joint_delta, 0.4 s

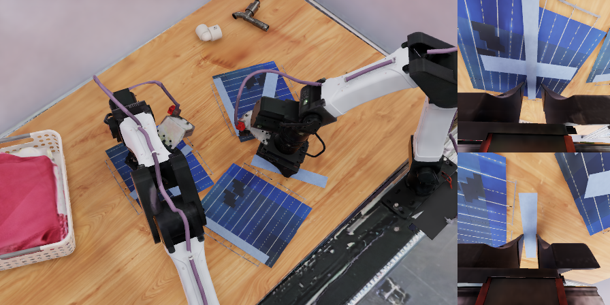R joints 40 96 55 -32 4 12, 235 -109 16, 25 13 -96, 46 -89 0, 29. L joints -21 131 107 -60 13 65, 422 142 17, 0 -25 -97, -100 -8 2, 38. Camera -190 460 1186, 39 -36 -85, -68 -74 0

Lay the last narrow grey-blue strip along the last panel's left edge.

R501467489488498507489 L499511491519498499471
